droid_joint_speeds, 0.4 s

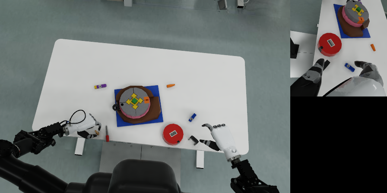R joints 64 -96 -27 120 -83 -44 15, 297 -281 176, 27 64 -72, 94 -1 34, 56, tips 19 117 191, 21 188 204, -4 127 155, -24 136 149, -45 144 144. L joints -64 63 29 -94 87 28 -27, 284 217 39, -29 -69 -67, 92 -39 0, 22, tips 13 108 200, 11 166 214, 23 124 157, 41 135 149, 59 146 140. Camera 66 -23 1223, 34 1 -94, 9 -100 2

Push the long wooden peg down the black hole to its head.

[0.00, 0.00, 0.00, 0.00, 0.00, 0.00, 0.00, 0.37, 0.000, 0.000, 0.000, 0.000, 0.000, 0.000, 0.000, 0.000, 0.000, 0.000, 0.000, 0.000, 0.000, 0.000, 0.000, -0.01, 0.02, 0.01, -0.04, 0.03, 0.00, 0.06, 1.00, 0.010, 0.015, -0.004, 0.006, -0.021, -0.006, 0.000, 0.000, 0.000, 0.000, 0.000, 0.000, 0.000, 0.000, 0.000]
